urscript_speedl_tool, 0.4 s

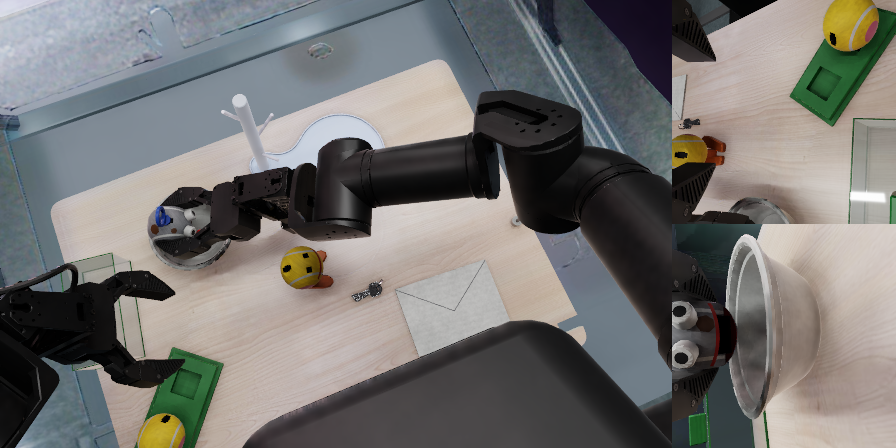R -282 819 206, -88 47 -4, 2 -5 -100, 57. L -223 723 35, 50 87 0, -26 15 95, 92. Camera 904, 0 97 25, 100 0 0

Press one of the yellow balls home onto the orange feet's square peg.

speedl(in_tool([-0.018, 0.001, -0.067, 0.03, 0.08, 0.31]), a=5) # right
rq_move(160) # right
speedl(in_tool([0.000, 0.000, 0.000, 0.00, 0.00, 0.00]), a=5) # left
rq_move(38) # left
